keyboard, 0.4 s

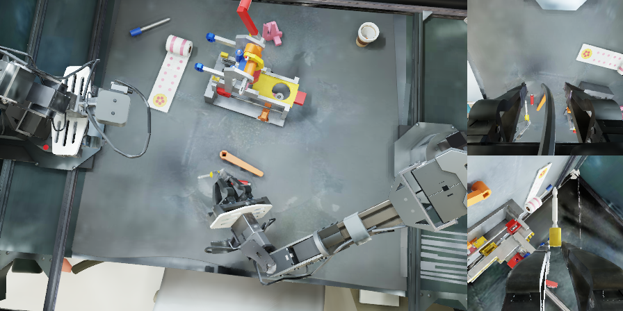R -25 770 104, -49 35 80, -72 -68 -15, 12. L -245 673 182, 23 97 -2, 8 0 100, 48. Camera 919, 1 98 19, 100 -1 0

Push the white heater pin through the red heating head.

R> d3 r2 w9 i11 q6 l10 x12
